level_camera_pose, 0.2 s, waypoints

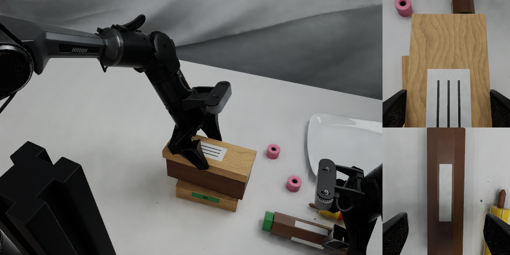R 255 546 287, -24 97 8, 33 0 94, 71. L 35 491 415, 46 84 -29, -39 -10 -92, 72. Camera 616, 0 72 70, 100 0 0
R564636322476597508533500594071 L509623354546584471461490408072

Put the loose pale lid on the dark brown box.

R564636322476597508533500594070 L510623353548583472463490408062
